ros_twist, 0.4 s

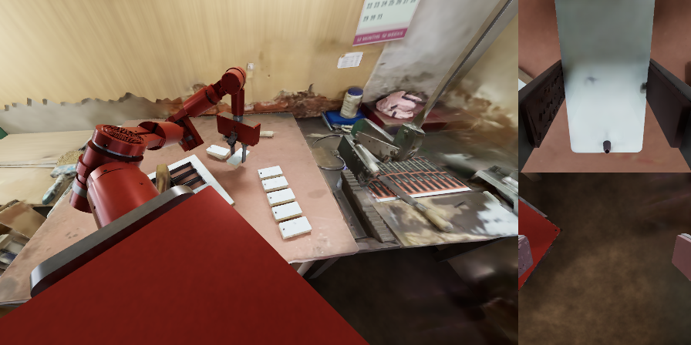R 369 -404 144, 22 4 -97, 61 -79 10, 94. L 401 476 85, -12 -2 -99, -24 97 1, 48. Base. Head 46 47. Camera 95 42 559, 48 48 -74, 71 -70 1

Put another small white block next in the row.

right_twist: {linear: {x: 0.000, y: 0.000, z: 0.000}, angular: {x: 0.00, y: 0.00, z: 0.00}}
right_gripper: {position: 0.094}
left_twist: {linear: {x: 0.002, y: -0.010, z: 0.006}, angular: {x: -0.01, y: 0.00, z: -0.02}}
left_gripper: {position: 0.006}
cmd_vel: {linear: {x: 0.000, y: 0.000}, angular: {z: 0.000}}
head: {pan: 0.00, tilt: 0.00}
